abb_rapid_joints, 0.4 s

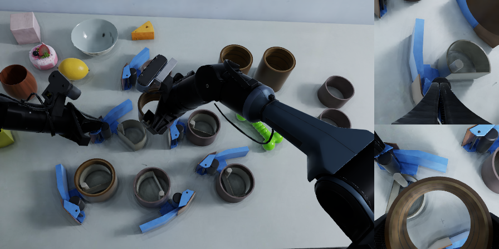R joints 35 111 -80 22 38 -37, 359 13 115, 28 45 -85, 85 -52 0, 88. L joints 0 105 -48 -71 47 100, 338 158 67, 28 -68 -68, -72 -61 32, 2. Camera 8 5 704, 46 -8 -88, -2 -100 9
T_ROB_R: MoveAbsJ [35.1,111.0,-79.9,22.1,37.6,-37.0], vmax, fine, tool0;
T_ROB_R: g_MoveTo 87.8;
T_ROB_L: MoveAbsJ [0.1,105.4,-47.6,-70.7,46.8,100.0], vmax, fine, tool0;
T_ROB_L: g_MoveTo 1.8;

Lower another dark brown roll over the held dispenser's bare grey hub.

T_ROB_R: MoveAbsJ [41.9,116.5,-84.0,27.7,36.1,-45.4], vmax, fine, tool0;
T_ROB_R: g_MoveTo 77.3;
T_ROB_L: MoveAbsJ [0.0,106.1,-47.6,-69.4,46.1,99.1], vmax, fine, tool0;
T_ROB_L: g_MoveTo 1.5;
